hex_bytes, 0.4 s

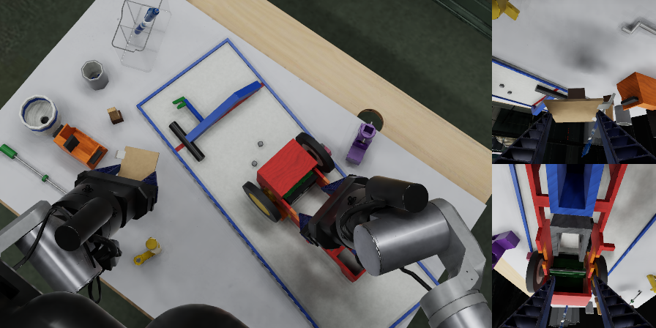R 111 1102 208, -26 92 28, -66 4 -75, 55. L -182 1118 263, 23 83 50, -96 12 23, 59. Camera 1197, 0 97 24, 100 0 0

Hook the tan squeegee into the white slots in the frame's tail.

76C6FB67E86250562C0E676653F655B3E6C97F0D13
